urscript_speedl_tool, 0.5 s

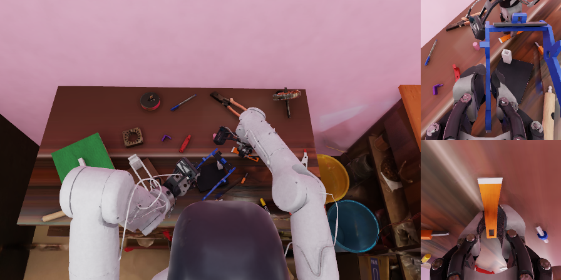R 154 1099 488, 0 100 1, 42 -1 91, 16. L -38 948 359, 59 35 73, 69 26 -68, 6. Camera 1111, 1 90 45, 100 -1 0

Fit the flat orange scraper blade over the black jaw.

speedl(in_tool([0.014, -0.021, -0.178, 0.12, 0.11, 0.10]), a=5) # right
rq_move(255) # right
speedl(in_tool([0.000, 0.000, 0.000, 0.00, 0.00, 0.00]), a=5) # left
rq_move(255) # left
